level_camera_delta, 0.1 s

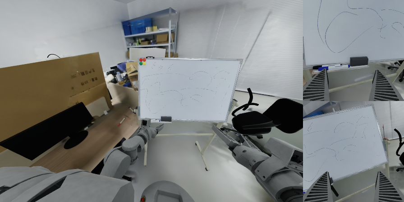R 336 396 257, 15 34 93, 92 30 -25, 119. L -12 547 458, 33 48 81, 94 -8 -33, 119. Base. Head 12 36. Camera 674, -5 58 82, 100 8 0

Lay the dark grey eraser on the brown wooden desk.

R500500500 L508506506500498501500 B500500500
